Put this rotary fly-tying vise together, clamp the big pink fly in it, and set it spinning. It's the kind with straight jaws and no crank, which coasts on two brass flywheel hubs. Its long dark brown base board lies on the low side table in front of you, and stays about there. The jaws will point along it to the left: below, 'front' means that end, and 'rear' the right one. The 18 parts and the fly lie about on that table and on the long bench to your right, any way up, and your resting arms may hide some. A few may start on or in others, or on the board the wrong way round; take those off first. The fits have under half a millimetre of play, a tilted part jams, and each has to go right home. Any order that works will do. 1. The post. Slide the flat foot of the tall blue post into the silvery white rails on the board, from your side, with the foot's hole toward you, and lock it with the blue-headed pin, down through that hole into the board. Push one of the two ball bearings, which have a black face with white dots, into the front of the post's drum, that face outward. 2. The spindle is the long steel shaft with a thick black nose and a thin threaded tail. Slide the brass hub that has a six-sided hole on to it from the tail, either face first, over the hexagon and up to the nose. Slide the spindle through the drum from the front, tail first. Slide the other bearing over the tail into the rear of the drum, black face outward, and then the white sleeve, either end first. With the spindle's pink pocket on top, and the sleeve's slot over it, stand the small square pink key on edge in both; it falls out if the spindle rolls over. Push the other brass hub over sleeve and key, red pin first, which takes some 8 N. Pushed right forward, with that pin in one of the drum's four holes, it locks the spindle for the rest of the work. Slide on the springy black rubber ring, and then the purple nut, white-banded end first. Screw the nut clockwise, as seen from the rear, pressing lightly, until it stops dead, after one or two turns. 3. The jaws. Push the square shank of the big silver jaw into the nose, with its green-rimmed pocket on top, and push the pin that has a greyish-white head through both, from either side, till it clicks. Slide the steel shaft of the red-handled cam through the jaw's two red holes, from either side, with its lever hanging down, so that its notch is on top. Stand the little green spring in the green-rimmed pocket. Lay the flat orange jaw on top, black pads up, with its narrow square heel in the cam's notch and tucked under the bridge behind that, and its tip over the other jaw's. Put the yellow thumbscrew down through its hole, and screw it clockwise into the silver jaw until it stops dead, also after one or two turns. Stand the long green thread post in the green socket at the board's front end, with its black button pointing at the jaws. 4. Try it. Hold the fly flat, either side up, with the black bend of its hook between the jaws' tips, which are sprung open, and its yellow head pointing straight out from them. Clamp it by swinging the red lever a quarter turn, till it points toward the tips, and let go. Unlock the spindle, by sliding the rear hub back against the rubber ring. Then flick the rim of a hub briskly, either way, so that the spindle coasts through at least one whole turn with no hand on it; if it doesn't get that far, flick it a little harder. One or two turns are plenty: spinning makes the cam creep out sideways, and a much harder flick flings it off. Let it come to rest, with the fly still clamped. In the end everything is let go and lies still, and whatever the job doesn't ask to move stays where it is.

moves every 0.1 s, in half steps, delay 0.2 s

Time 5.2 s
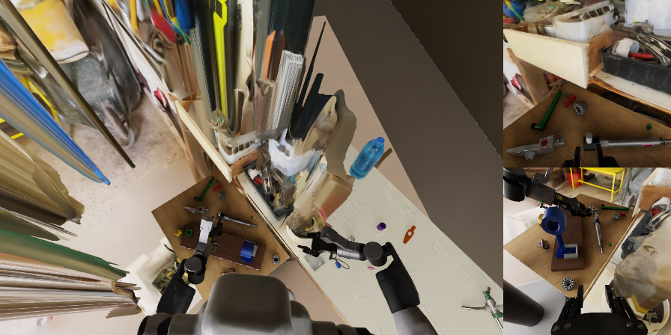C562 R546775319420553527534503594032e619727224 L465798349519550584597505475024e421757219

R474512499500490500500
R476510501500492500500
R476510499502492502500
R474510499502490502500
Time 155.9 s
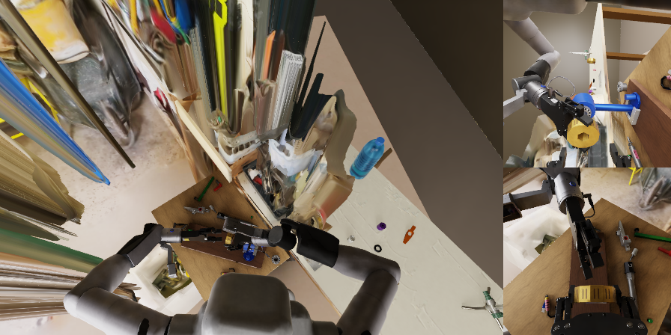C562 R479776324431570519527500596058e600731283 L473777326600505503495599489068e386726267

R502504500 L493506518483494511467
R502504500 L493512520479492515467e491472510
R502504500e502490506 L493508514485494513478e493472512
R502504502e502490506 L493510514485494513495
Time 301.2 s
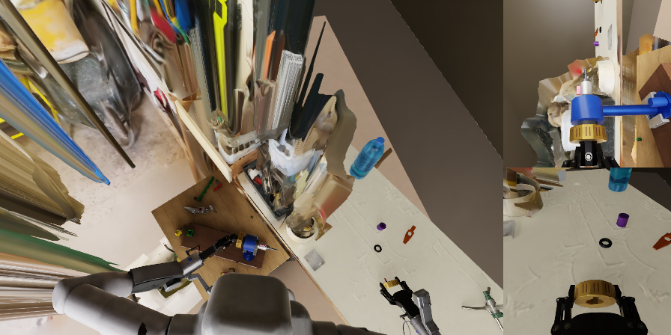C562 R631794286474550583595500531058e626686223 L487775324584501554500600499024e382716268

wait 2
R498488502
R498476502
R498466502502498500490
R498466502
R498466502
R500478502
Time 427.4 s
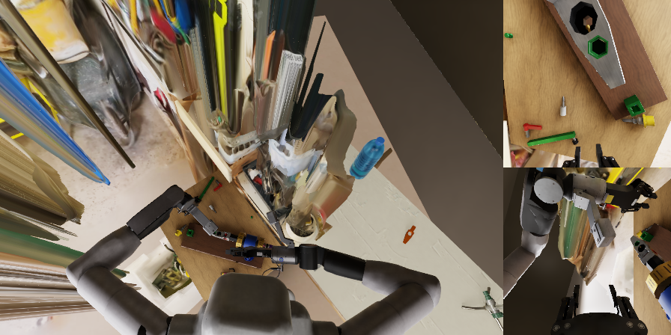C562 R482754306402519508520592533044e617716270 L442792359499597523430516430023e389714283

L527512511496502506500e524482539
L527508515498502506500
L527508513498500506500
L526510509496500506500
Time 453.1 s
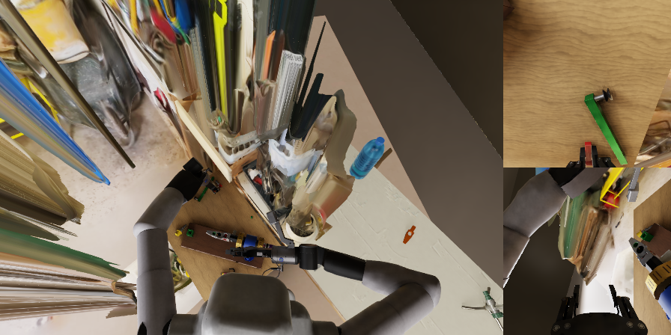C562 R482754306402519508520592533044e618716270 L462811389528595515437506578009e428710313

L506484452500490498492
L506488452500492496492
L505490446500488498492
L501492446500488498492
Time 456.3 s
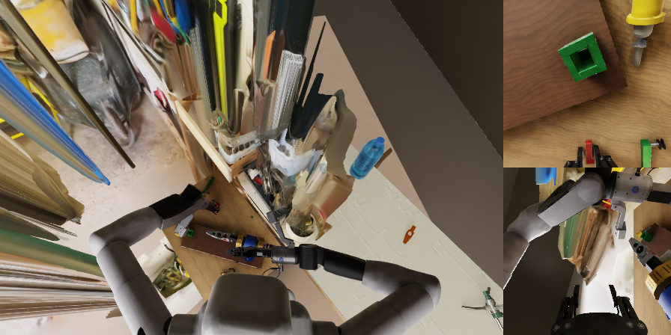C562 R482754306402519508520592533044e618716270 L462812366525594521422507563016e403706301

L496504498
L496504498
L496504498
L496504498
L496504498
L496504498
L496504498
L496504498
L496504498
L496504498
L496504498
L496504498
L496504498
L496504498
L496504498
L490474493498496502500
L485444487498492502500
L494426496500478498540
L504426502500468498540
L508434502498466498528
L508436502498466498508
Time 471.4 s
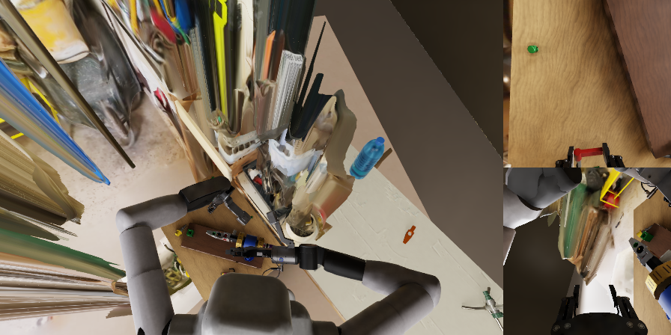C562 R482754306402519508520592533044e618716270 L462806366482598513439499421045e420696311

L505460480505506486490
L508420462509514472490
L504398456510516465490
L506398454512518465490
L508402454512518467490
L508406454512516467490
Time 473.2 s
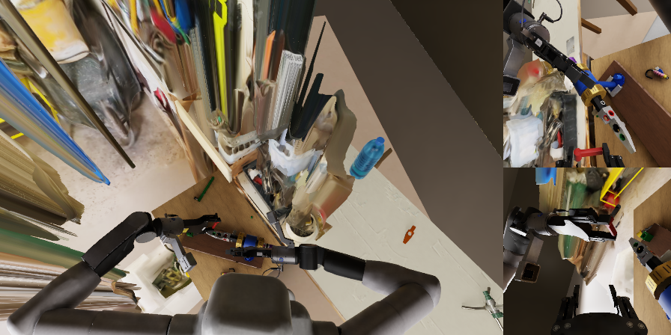C562 R482754306402519508520592533044e618716270 L470758329574563524446576464045e375695252

L501540446504516470490
L501548446504516470490
L503556444504516470490
L503560448503516472490
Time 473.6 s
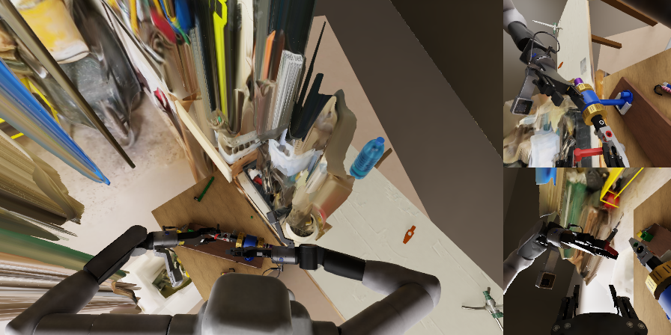C562 R482754306402519508520592533044e618716270 L471761319589542518463590476045e375696250

L502546464499510484490
L502542470499510488490e508524536
L503534472503510484490e510532536
L502538470501508484490
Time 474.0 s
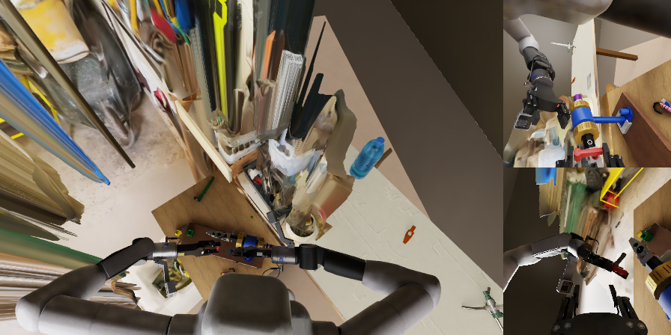C562 R482754306402519508520592533044e618716270 L472769311596525511477596483045e376697260

L503532474501506488490
L503522482500506494490
L504520492500504496490
L504516502500504496490
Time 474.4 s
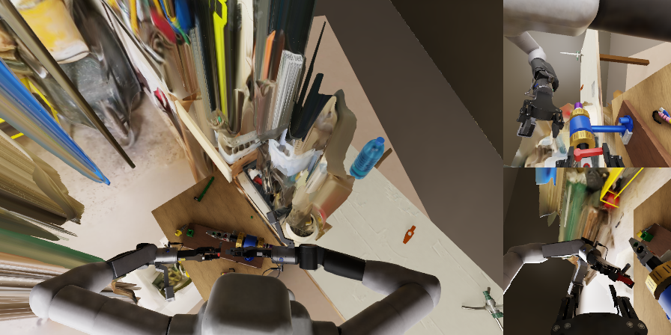C562 R482754306402519508520592533044e618716270 L472774307599514507487598486045e378702267

L506518502500504496490
L506514504500504496490
L506516504500504496490
L506514504502504496490
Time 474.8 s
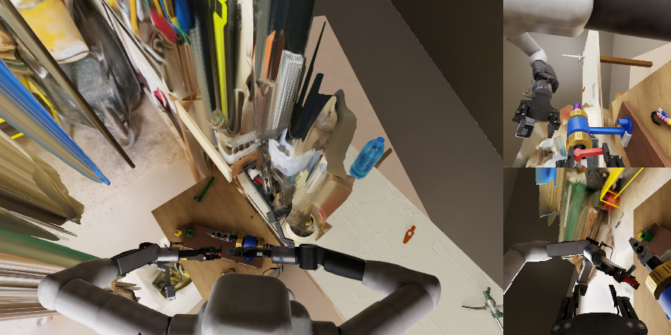C562 R482754306402519508520592533044e618716270 L473777308599511505490599487045e380705271

L504510500
L502506498
hold
hold
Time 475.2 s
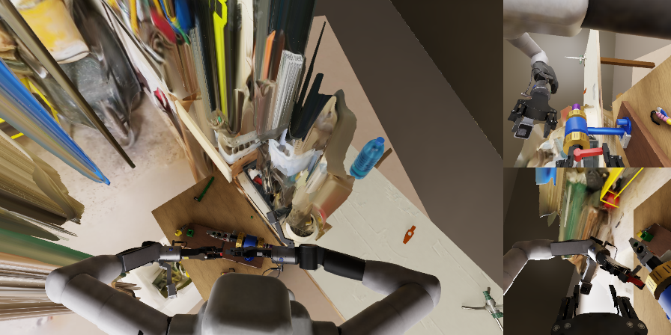C562 R482754306402519508520592533044e618716270 L474778309600509503492599488045e382707275

hold
L500500504
L501498510
L503498510
L502498506
hold
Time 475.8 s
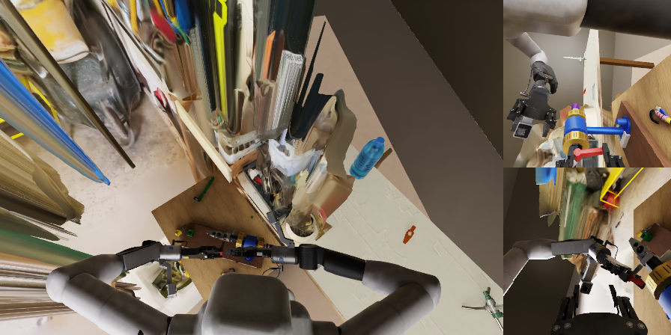C562 R482754306402519508520592533044e618716270 L474779309600509503492599488045e383707275

hold
hold
L500498504502502500490
L500496504
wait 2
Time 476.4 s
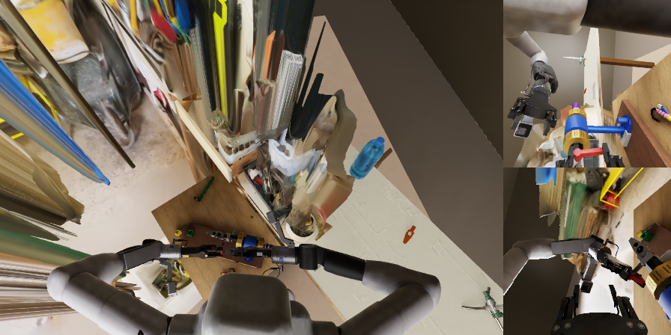C562 R482754306402519508520592533044e618716270 L474778310600509502492599489045e383707276

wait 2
L500500504
L503502510500502502490
L505502512
L505502512
L500502508
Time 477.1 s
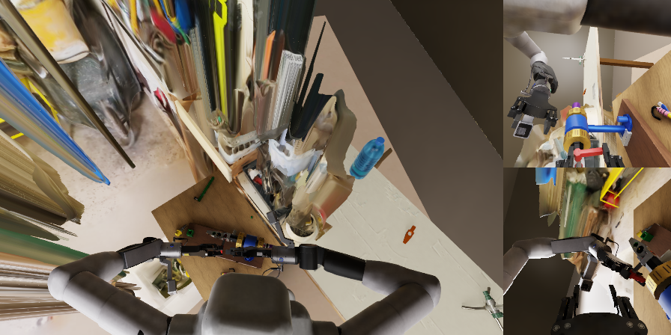C562 R482754306402519508520592533044e618716270 L475778311600509501491599489045e383707276

hold
hold
hold
L502500506
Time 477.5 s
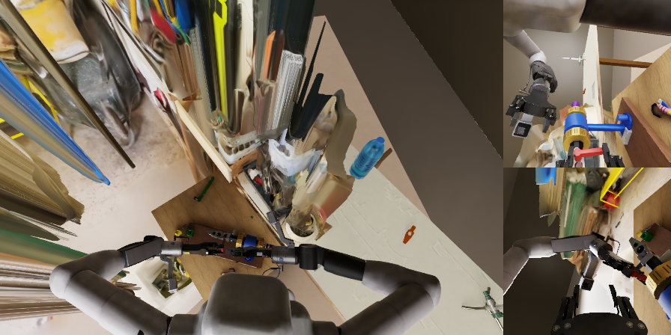C562 R482754306402519508520592533044e618716270 L475778312600510501491599489045e384708277

L503502512502498500490
L503502514
L503502516
L503502510
hold
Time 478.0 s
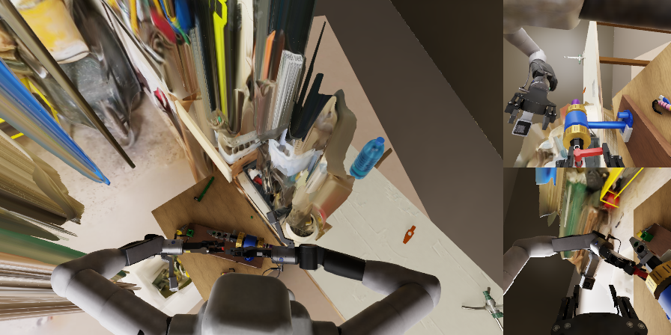C562 R482754306402519508520592533044e618716270 L475779314600510502491599490045e384708278

hold
hold
L500502504502498498490
L500502506
L500502508
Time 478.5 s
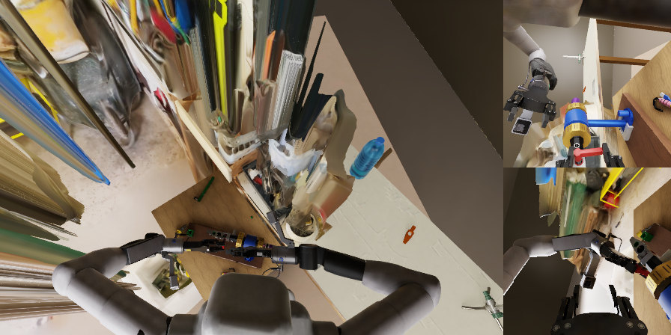C562 R482754306402519508520592533044e618716270 L476779315600509502491599490045e385708279

L500502508
L500502504
L500500502
hold
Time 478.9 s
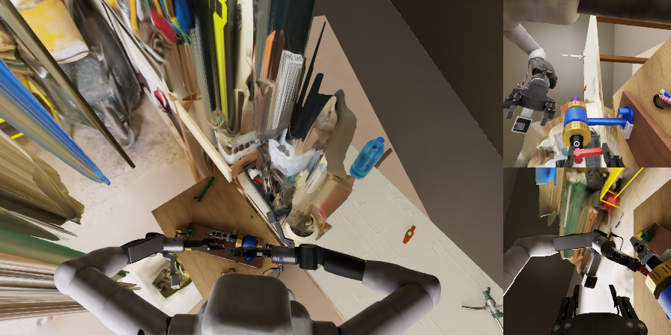C562 R482754306402519508520592533044e618716270 L476779316600509502491599491045e385709280

hold
L500502504504500496490
L500502506508500494490
L500504508510500496490
L501504510508500498490
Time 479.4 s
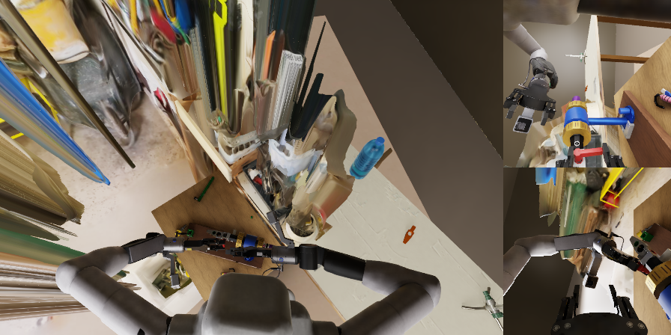C562 R482754306402519508520592533044e618716270 L476779317600507502493599492045e386710280

L500502508
hold
hold
hold
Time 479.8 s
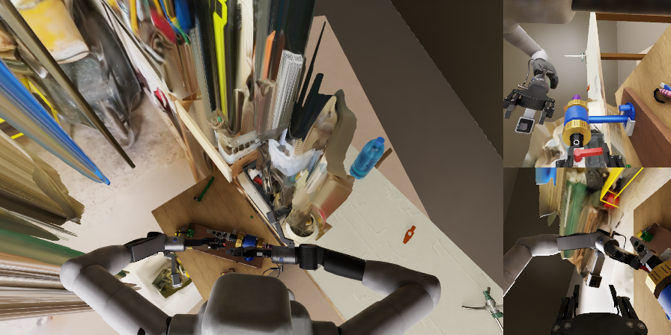C562 R482754306402519508520592533044e618716270 L476780318600505502495600496045e387711282

hold
L500500504
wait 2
L500500500500498500514
L500500500500498500515
L500500498498500500512
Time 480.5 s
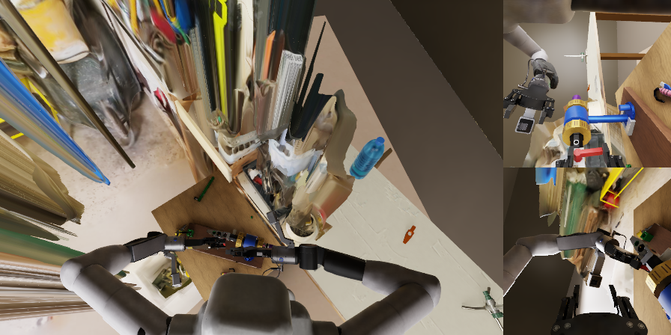C562 R482754306402519508520592533044e618716270 L476780318600505502495600497045e387711282

L500500494
L500500494
L500500496
L500500496
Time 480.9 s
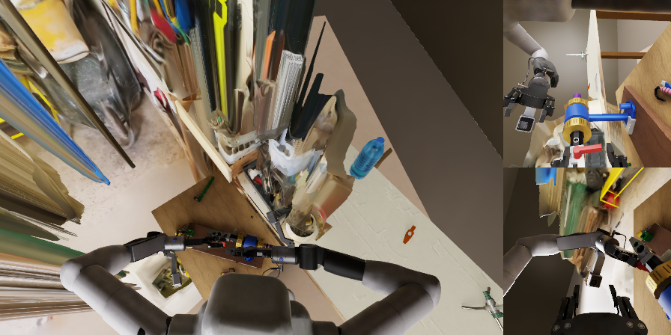C562 R482754306402519508520592533044e618716270 L476780319600505503495600497058e387711282

L500502496
L500502496
L502500494
L502500494
L502500494
L502500494
L502500494
L502500494
L500502496
L500502496
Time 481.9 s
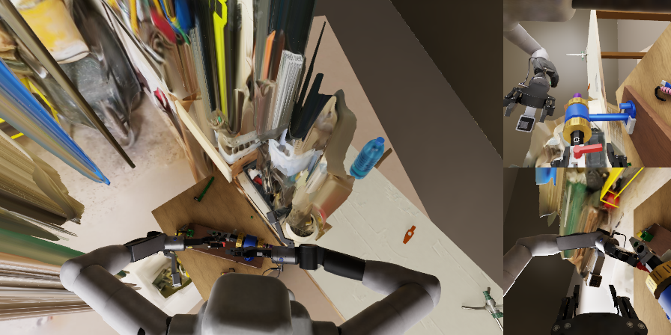C562 R482754306402519508520592533044e618716270 L476779319600505503495600496058e387711282

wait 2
L471500489502500504500
L443496483
L453496490
L454498498509502514500
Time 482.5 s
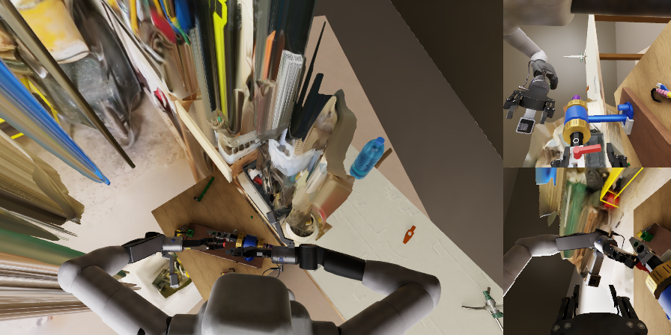C562 R482754306402519508520592533044e618716270 L473779317600506502494600497058e386710280

L440494497515506525500
L450490505513500517500
L463486512515502517500e480480461
L459488514519508525500
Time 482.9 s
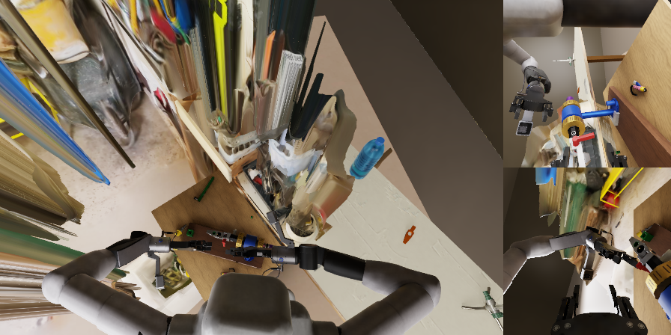C562 R482754306402519508520592533044e618716270 L462779316599517501483599504058e381704274

L464476536525506525500
L476474543525508525500
L493472550525512523500
L501474560527512523500
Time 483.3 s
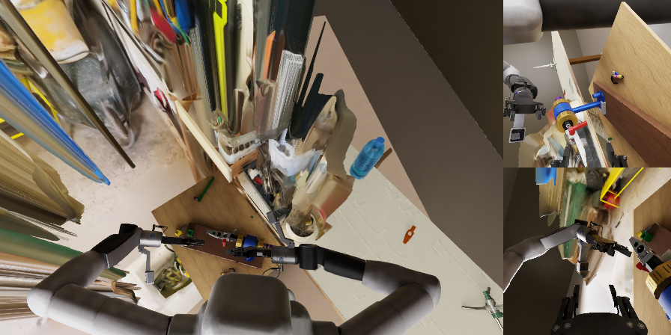C562 R482754306402519508520592533044e618716270 L455777319594534499467593518058e378700267

L517476565525514525462
L527476565523516525462
L541480564523518523474
L547484562521518521493
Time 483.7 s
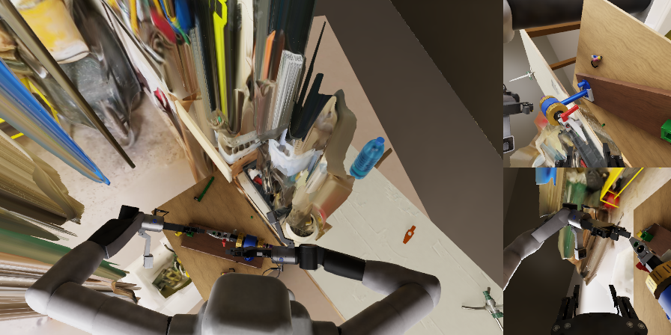C562 R482754306402519508520592533044e618716270 L455774330586551499453580536037e379697270

L534490540513514513500
L538496536513514513500
L548504542515514519500
L550498536513514513500
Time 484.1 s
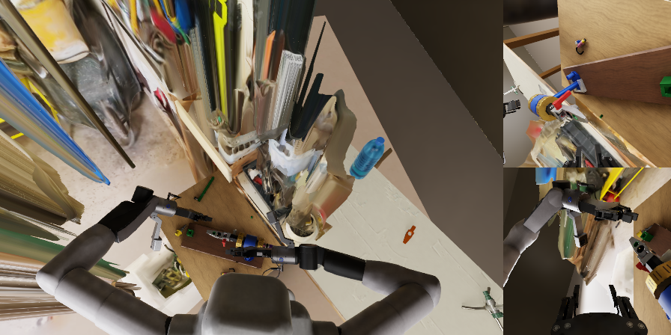C562 R482754306402519508520592533044e618716270 L462772340578562496448568551020e383696279

L551504527511514513500e530506545
L556516529513516519500e539508550
L559512523511516513500
L557520517509516516500
